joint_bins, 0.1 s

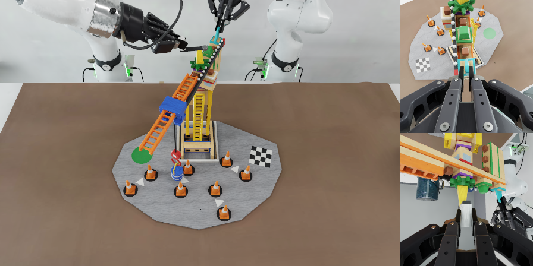R joints 15 -8 -2 -105 60 94 83, 454 -62 450, -21 84 -50, -97 -24 0, 17. L joints -24 -44 -25 -135 -11 129 -13, 318 49 401, 50 -27 -82, -47 -88 0, 10. Camera 1055 -45 890, -59 4 -81, 3 100 3

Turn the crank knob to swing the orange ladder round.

128 129 128 129 128 128 128 22 132 128 122 131 129 126 119 28
